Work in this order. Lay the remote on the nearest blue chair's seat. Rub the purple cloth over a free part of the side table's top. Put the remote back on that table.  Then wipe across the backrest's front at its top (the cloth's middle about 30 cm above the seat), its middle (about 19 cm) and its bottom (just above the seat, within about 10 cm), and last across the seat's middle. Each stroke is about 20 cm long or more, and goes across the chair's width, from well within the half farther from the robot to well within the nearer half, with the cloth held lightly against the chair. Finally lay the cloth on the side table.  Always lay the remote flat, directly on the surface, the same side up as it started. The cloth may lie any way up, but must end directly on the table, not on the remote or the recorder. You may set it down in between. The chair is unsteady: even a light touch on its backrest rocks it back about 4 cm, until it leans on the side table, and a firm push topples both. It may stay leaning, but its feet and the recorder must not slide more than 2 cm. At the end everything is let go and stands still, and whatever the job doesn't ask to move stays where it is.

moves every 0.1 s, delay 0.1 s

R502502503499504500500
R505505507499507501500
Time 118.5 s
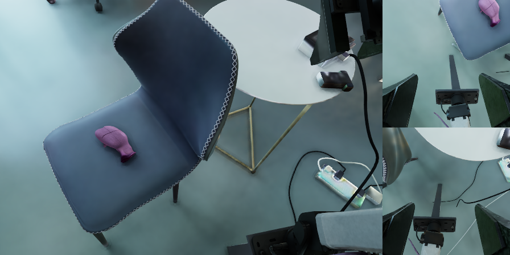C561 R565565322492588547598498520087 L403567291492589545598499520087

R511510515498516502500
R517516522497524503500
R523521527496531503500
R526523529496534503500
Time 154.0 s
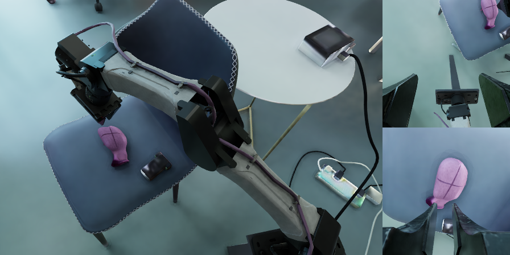C561 R445644330463591517562511578021 L402567291492589545598499520087

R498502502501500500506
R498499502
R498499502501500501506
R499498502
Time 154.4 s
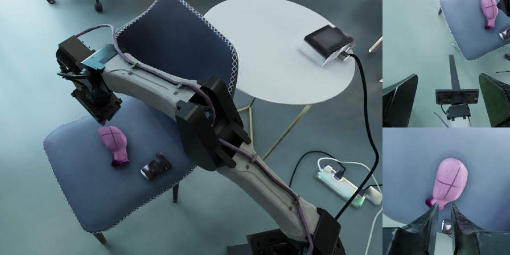C561 R445645330463592517562511578017 L402567291492589545598499520087

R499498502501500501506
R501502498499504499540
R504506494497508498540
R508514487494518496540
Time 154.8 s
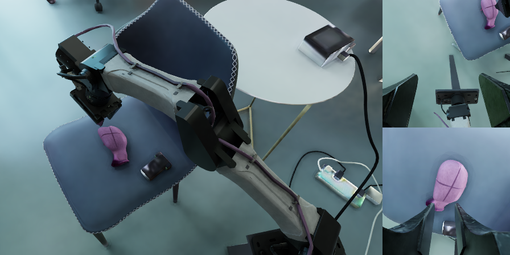C561 R445645330463591517563512576053 L402567291492589545598499520087

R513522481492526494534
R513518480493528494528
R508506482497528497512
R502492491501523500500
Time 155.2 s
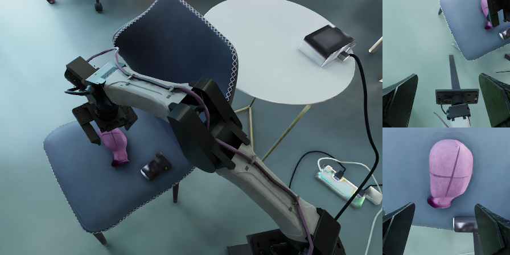C561 R451659322477596513580512558086 L402567291492589545598499520087

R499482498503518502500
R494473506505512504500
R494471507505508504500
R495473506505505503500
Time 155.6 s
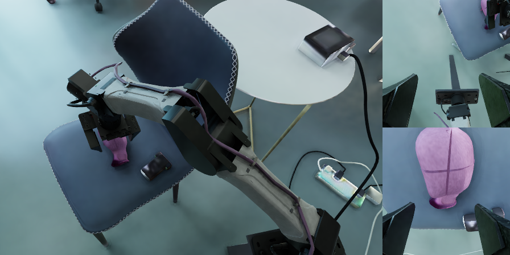C561 R452661320479597515588512547086 L402567291492589545598499520087

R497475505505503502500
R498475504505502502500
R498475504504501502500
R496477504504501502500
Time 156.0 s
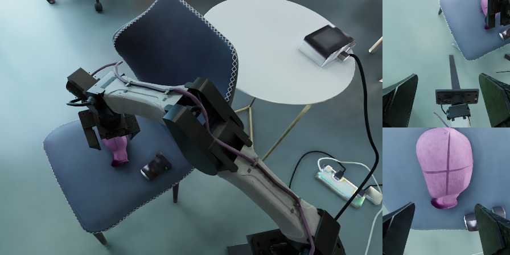C561 R452659320479596517588512545086 L402567291492589545598499520087

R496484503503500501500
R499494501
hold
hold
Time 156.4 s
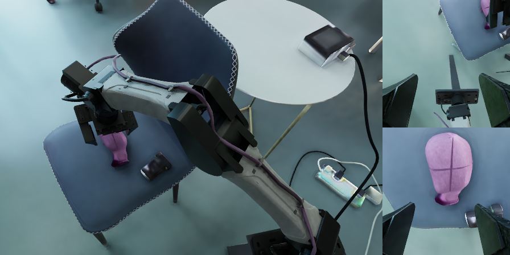C561 R450655321477595520588512545086 L402567291492589545598499520087

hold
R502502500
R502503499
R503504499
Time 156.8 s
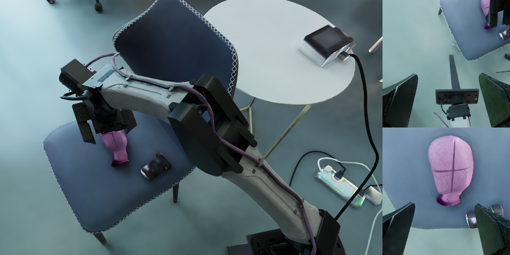C561 R450654322476595520588512545086 L402567291492589545598499520087

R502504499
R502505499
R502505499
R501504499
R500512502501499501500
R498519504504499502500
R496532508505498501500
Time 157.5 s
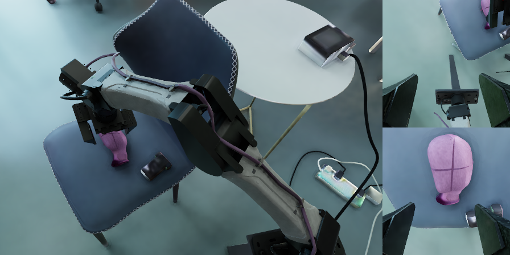C561 R450655322477595520588512545086 L402567291492589545598499520087

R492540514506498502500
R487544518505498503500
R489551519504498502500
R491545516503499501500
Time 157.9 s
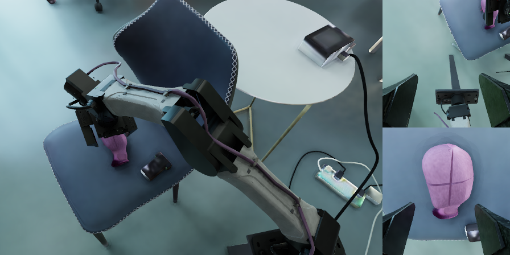C561 R448665324476594523588511547086 L402567291492589545598499520087

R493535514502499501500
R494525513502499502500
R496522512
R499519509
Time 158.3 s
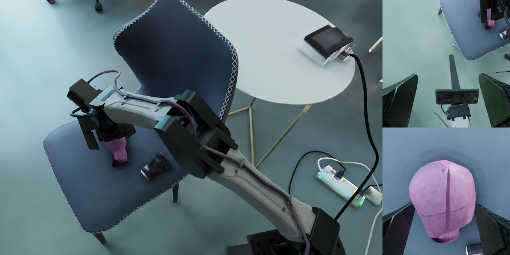C561 R446672326475594524587511548086 L402567291492589545598499520087

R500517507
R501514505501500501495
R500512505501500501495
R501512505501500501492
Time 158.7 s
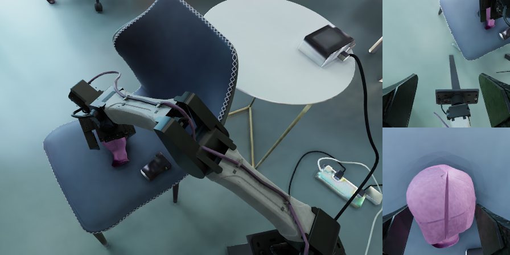C561 R446674327475594524587511548082 L402567291492589545598499520087

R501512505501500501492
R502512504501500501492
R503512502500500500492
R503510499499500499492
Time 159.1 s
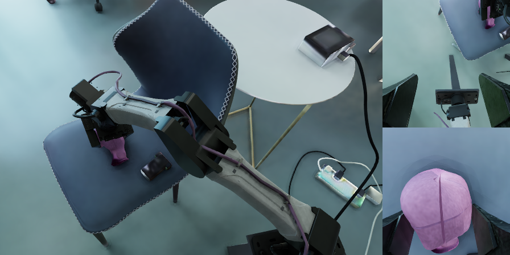C561 R445675328473593526587512548072 L402567291492589545598499520087

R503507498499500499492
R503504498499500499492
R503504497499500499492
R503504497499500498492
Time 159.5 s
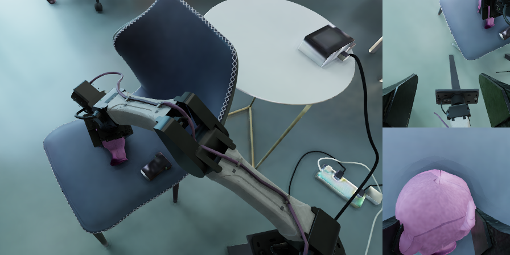C561 R445676329473593526587512548066 L402567291492589545598499520087

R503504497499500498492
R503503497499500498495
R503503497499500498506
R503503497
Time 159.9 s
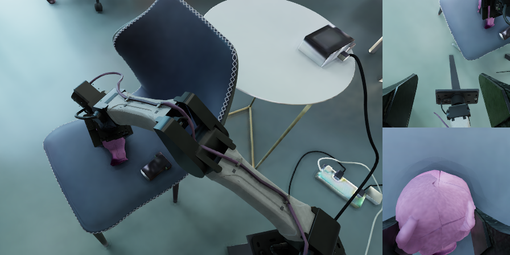C561 R445676329473593526587512548066 L402567291492589545598499520087

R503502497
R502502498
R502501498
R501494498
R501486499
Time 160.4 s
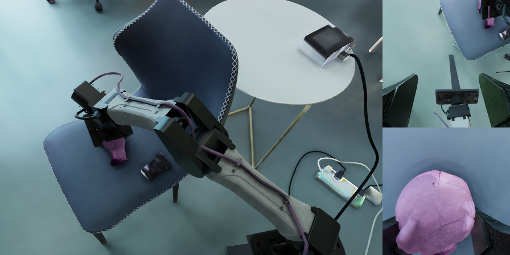C561 R445676329473593526587512548066 L402567291492589545598499520087

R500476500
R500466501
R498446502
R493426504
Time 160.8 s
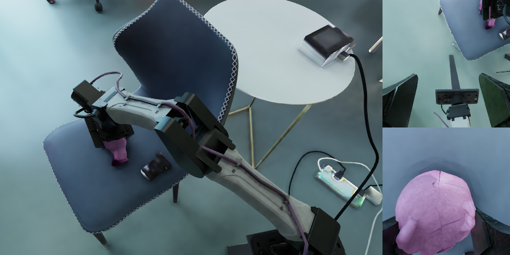C561 R448675327478595523587509548066 L402567291491589545598499520087

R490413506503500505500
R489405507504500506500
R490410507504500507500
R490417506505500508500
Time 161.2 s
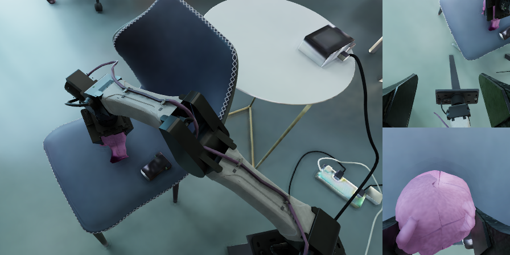C561 R447663327480596521588508548066 L402567291491589545598499520087

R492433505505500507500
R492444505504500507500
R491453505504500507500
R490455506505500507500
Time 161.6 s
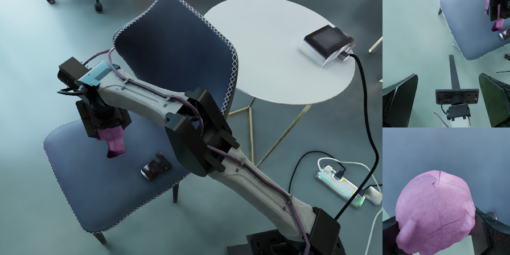C561 R449657326481596521588507548066 L402567291491589545598499520087

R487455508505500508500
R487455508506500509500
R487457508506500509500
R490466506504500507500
